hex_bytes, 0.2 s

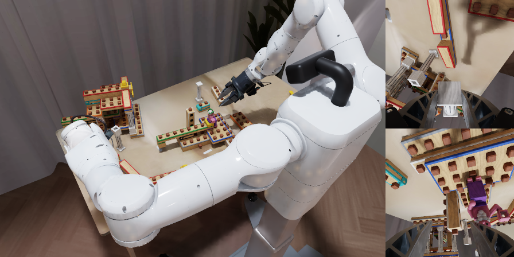R 119 801 956, -69 72 -8, 8 -3 -100, 47. L -338 765 662, -17 79 58, -74 29 -61, 28. Camera 957, 0 71 70, 100 0 0

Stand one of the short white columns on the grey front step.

8187787E588980088676374B72C6E883D86772DFFF
